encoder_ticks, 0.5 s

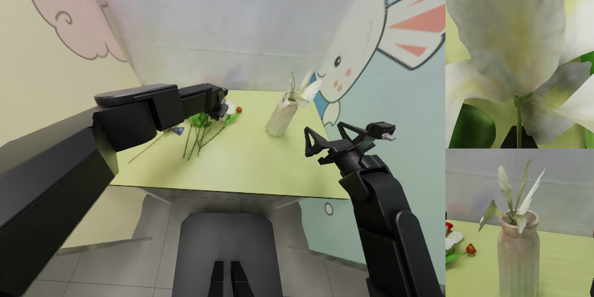R joints 21 19 -9 -129 -24 4 24, 456 -257 242, 98 18 -9, 18 -98 0, 99. L joints 61 -7 -87 43 74 12 -61, 687 56 23, 13 -6 -99, -46 -89 -1, 3. Torso joints 60. Base. Camera 217 25 550, 49 0 -87, 0 -100 0
2283,2268,1942,580,1775,2099,2319,99,2748,1968,1063,2543,2888,2180,1352,3,60,0,0,2048

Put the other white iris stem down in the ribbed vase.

2283,2268,1942,580,1775,2099,2319,100,2788,1938,1099,2681,2870,2267,1397,0,60,0,0,2048
